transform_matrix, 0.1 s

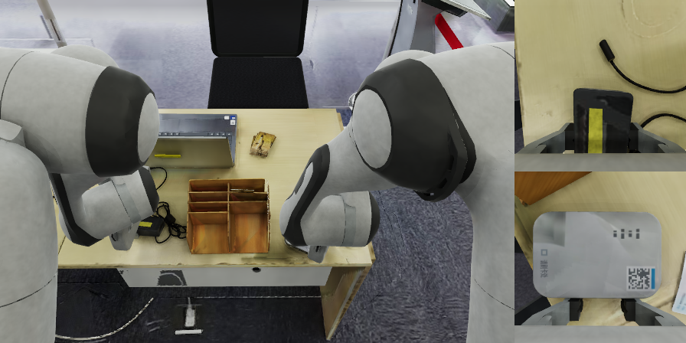R 450 -176 21, 0 1 -100, 89 -46 0, 42. L 489 301 22, 0 1 -100, 99 -10 -1, 50. Camera -1 5 807, 65 -1 -76, -1 -100 1
right matrix: 0.464 0.886 -0.001 0.450 0.886 -0.464 0.007 -0.176 0.006 -0.004 -1.000 0.021; gripper: 0.042
left matrix: 0.102 0.995 -0.004 0.489 0.995 -0.102 0.009 0.301 0.008 -0.005 -1.000 0.022; gripper: 0.050

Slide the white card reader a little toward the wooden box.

right matrix: 0.467 0.884 0.001 0.447 0.884 -0.467 0.008 -0.181 0.008 -0.003 -1.000 0.025; gripper: 0.043
left matrix: 0.102 0.995 -0.005 0.488 0.995 -0.102 0.007 0.302 0.007 -0.006 -1.000 0.021; gripper: 0.039
